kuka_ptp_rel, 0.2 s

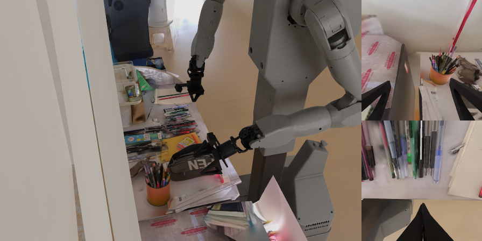R joints -32 -66 91 100 -105 -23 -36, 296 -346 58, 5 1 -100, 3 -100 -1, 0. L joints -29 7 7 -115 8 22 3, 453 298 256, 90 0 -43, 0 -100 0, 89. Torso joints -106. Base. Head -25 62. Camera 814 1452 1469, -19 -75 -64, -97 24 0

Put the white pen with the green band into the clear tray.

R: PTP_REL {A1 2.21, A2 1.40, A3 -1.03, A4 -0.97, A5 1.04, A6 1.42, A7 -0.95}
L: GRIP(88.9)
